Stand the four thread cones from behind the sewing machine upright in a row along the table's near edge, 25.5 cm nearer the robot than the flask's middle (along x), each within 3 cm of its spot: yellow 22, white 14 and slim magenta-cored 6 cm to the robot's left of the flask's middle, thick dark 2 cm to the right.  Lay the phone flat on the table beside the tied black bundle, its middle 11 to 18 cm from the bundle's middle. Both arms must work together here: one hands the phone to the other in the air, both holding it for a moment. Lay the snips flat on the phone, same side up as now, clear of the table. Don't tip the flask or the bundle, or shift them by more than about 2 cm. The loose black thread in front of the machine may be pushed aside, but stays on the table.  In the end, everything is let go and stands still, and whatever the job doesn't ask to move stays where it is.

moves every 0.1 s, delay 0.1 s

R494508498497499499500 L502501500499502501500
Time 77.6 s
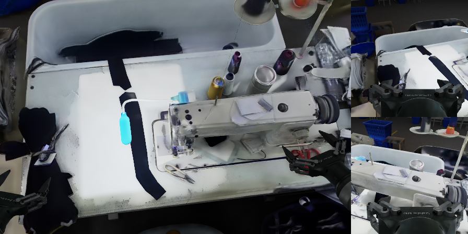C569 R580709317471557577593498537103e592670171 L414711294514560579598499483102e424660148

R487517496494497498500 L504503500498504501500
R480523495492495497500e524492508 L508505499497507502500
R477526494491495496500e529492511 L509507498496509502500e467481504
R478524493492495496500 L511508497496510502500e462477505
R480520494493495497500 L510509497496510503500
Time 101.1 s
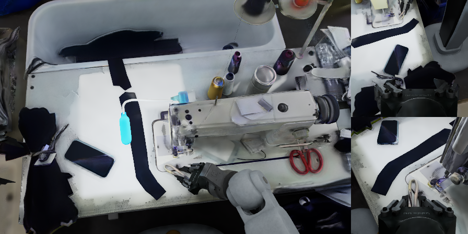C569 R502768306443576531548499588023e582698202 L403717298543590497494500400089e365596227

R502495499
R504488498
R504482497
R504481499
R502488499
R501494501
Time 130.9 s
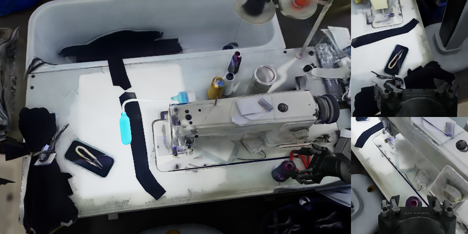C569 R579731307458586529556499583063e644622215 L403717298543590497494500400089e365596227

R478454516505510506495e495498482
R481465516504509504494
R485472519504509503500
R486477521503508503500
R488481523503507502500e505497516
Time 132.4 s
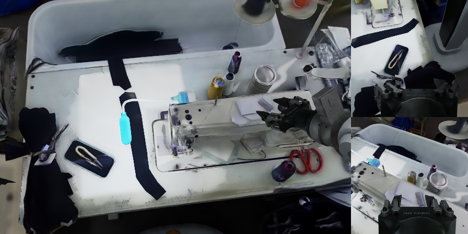C569 R559705338464576554583499556055e646622234 L403717298543590497494500400089e365596227

R493500529500506500500
R494498532501506500500
R493499533501506500500
R494499535501507499500
R493499536501507499500
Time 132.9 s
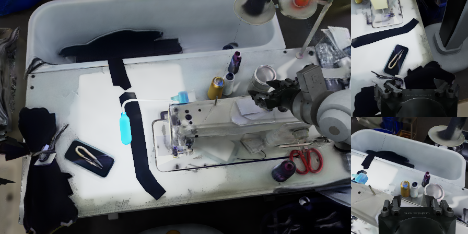C569 R555705352470576558589500546055e644621252 L403717298543590497494500400089e365596227

R492499537502507500500
R493500537501509500500
R493503536500510500500
R492505536500510500500
R493507535500511500500
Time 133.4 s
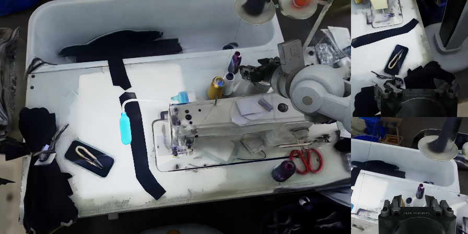C569 R551706369479575563595500532055e637621272 L403717298543590497494500400089e365596227

R494510532500513500500
R494512530499514500500
R495517525498515500500
R496518524498517500500
R497522518497518500500
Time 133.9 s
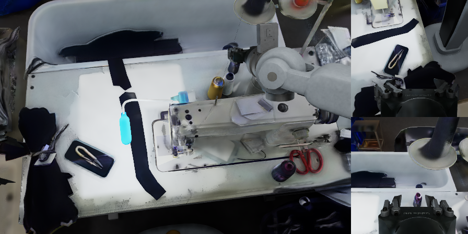C569 R547712384495576565600501507055e625624291 L403717298543590497494500400089e365596227

R497524514497518500500
R500527508497519500500
R500528505497520500500
R500528503496519500500
R500525503496516500500
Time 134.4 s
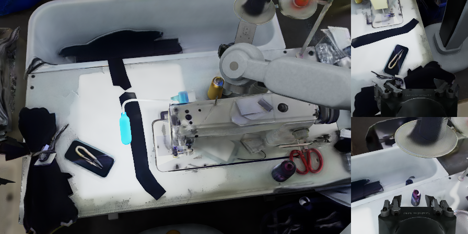C569 R546725388515579559596501473055e610632304 L403717298543590497494500400089e365596227

R502517503498511500500
R502514502499510500500
R503513501498510500500
R501513501498508500500
R502509502499507500500
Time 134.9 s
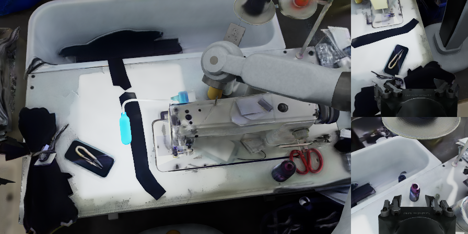C569 R546733389526582552589500455055e601638309 L403717298543590497494500400089e365596227

R502508500499506500500
R501506500499505500500
R502506500499505500500e491496506
R501506500499505500500e491494506
R502504503499504500500
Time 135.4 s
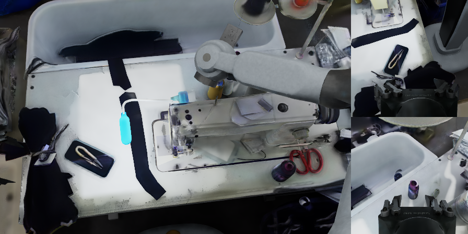C569 R546737388530583548585500447055e597640311 L403717298543590497494500400089e365596227

R502503502
R502501502
hold
hold
hold
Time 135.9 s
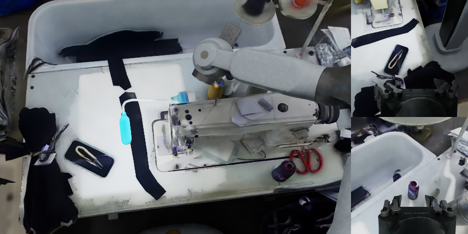C569 R546738389531583546583499445055e594640312 L403717298543590497494500400089e365596227

hold
R505510505
R510521511
R515529514
R516531515
R513525513
R511520510
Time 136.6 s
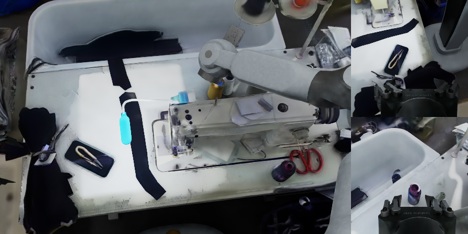C569 R551750396531583546583500445055e592645312 L403717298543590497494500400089e365596227

R506510506500501499460
R503504502500501499460
R500500500500500500466
R501500500500500500481
R501500500500500500481
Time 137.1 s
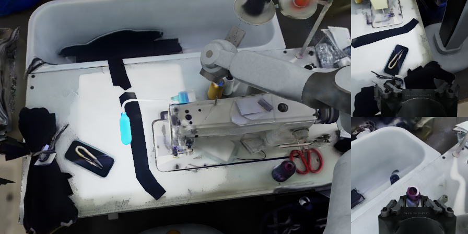C569 R552753397531583546583499444031e590646312 L403717298543590497494500400089e365596227

R501500500500500500481
R498489496
R496479492
R493473492
R492473492
R494484495
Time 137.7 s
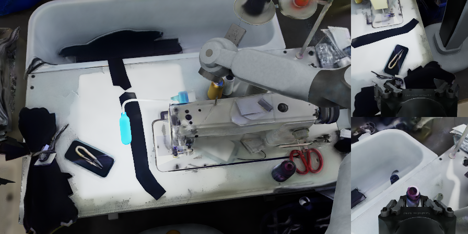C569 R551746394532583546583499444031e593643312 L403717298543590497494500400089e365596227

R497493499
hold
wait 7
R500494499501497499490
R500488497502493499490
R500480496503489500490
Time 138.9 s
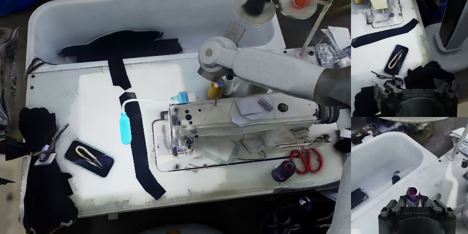C569 R550741393531582547584499446031e596640311 L403717298543590497494500400089e365596227

R499476495503487500490
R499473494503487500490
R497473494503486500490
R498471493503484499490
R498469493504484499490
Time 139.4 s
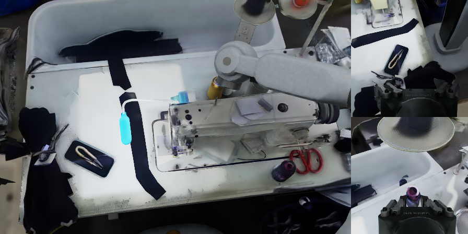C569 R550729391520580557594501466031e608632305 L403717298543590497494500400089e365596227

R499467492504483500490
R499466490504482500490
R501466487504482499490
R500467485503482499490
R501470482503484500490
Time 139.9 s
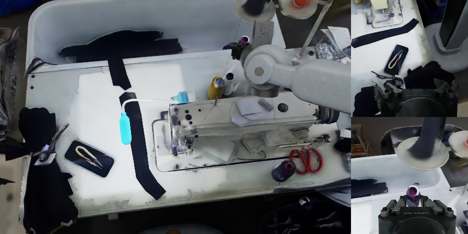C569 R550711386499575566600501500031e624623292 L403717298543590497494500400089e365596227

R503472480503485500490e528493463
R503477475502485500490
R503478475502486500490
R504480473502488500490
R505483471501489500490
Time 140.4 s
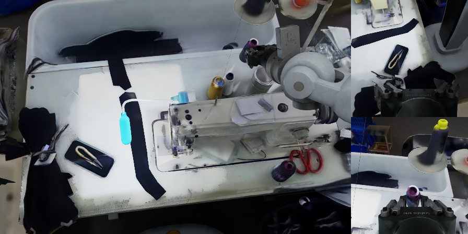C569 R552700376484572567597500524031e635619275 L403717298543590497494500400089e365596227

R506485469501489500490
R507486469501490500490
R507490468500491500490
R506491468500492500490
R506493468500493500490
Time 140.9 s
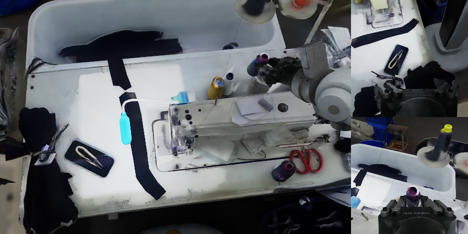C569 R556693359471571564591499542031e643620252 L403717298543590497494500400089e365596227

R506494469500493500490
R506495470499494500490
R507495471499494500490
R506494473500494500490
R507495474500495500490
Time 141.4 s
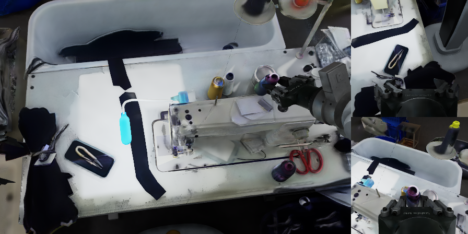C569 R560691344464572560585499552031e645623233 L403717298543590497494500400089e365596227

R505497475500495500490
R505498475500496500490
R505501473499496500490
R506503472498495500490e494487470
R506506472498496500490e494481472
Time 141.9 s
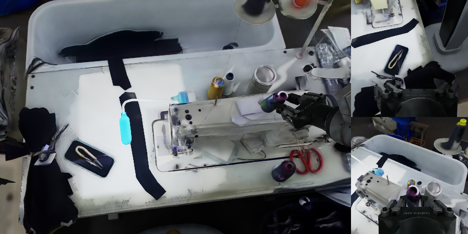C569 R562689333460572557581499559031e644624217 L403717298543590497494500400089e365596227

R507509471498496499490
R505515467498496499490
R505519468498496498490
R502515477497498499490e495479489
R501518481e498477498
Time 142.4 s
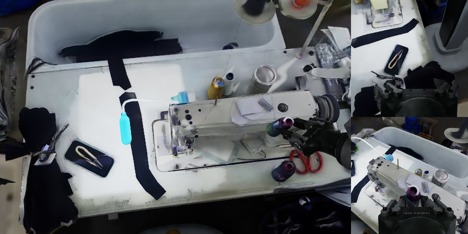C569 R565696318457574552577500564031e640616204 L403717298543590497494500400089e365596227

R502526479498499498490
R502527478496499498490
R499528483496501499490
R499533486497502498490
R497528487497500499490e505492517
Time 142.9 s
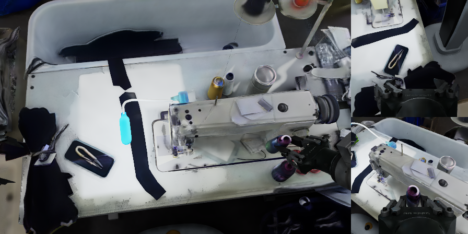C569 R566707311460576550577499564031e640610205 L403717298543590497494500400089e365596227

R497528489497501499490e507494522
R499534491497502498490
R497525491497501499490
R498524492497501499490
R498530492498502498490
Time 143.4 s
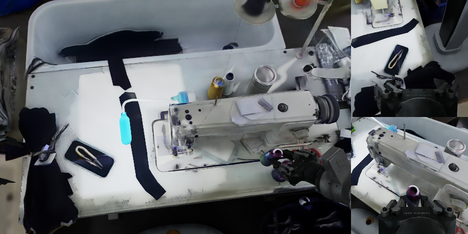C569 R565719307463579549579500561031e643610215 L403717298543590497494500400089e365596227

R497538488496502498490
R497539488496502498490
R497539490497502498490
R497537490497501499490
R498525492
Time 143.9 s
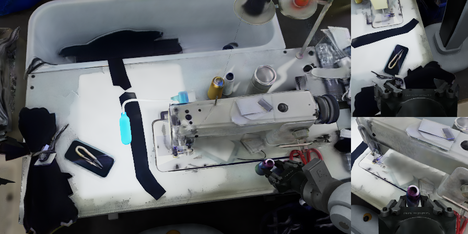C569 R564738304467582547582499558031e645616231 L403717298543590497494500400089e365596227

R501521495
R500520497499501499490
R501521497
R499517497
R501512498
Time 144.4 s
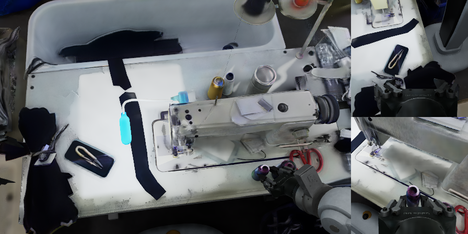C569 R564747303469583547582499557031e645620240 L403717298543590497494500400089e365596227

R500510498
R500509499
R500509498
R500508499
R500508499
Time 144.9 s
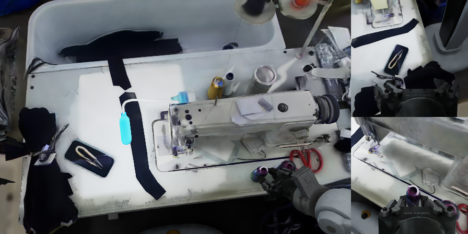C569 R564750302469583547582499557031e645622244 L403717298543590497494500400089e365596227

R500508499
R501507498
R501504498499499500521
R500503498499499500521
R500502499500500500517
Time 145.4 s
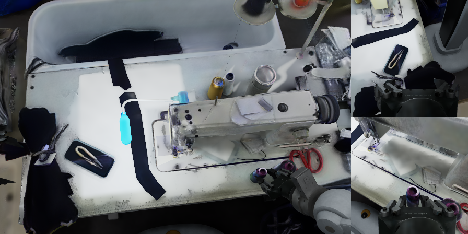C569 R564752302468583546582500557045e645623246 L403717298543590497494500400089e365596227

R500501500500500500505
hold
R500502498
hold
hold
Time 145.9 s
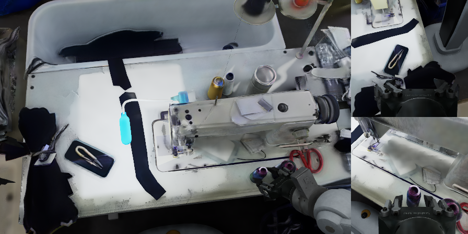C569 R564752302468583546582500557049e645623245 L403717298543590497494500400089e365596227

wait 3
R500488500
R501477499
R501462505
R500455509502501500500
R500451518503502501500
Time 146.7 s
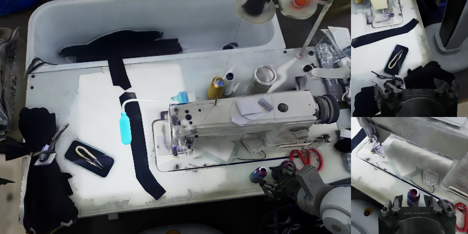C569 R565743302469584545582500558049e646618236 L403717298543590497494500400089e365596227

R499451521502503502500
R501451526503503501507
R500452526503503501507
R499457526503503501507
R498462526503502501500
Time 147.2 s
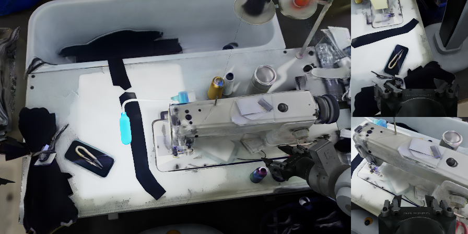C569 R565721311469582548585500553055e645614222 L403717298543590497494500400089e365596227

R497470524502502500500
R497475523502503500500e502502511
R494480523501503500500e503503519
R493484522500503500500
R493487523500503499500
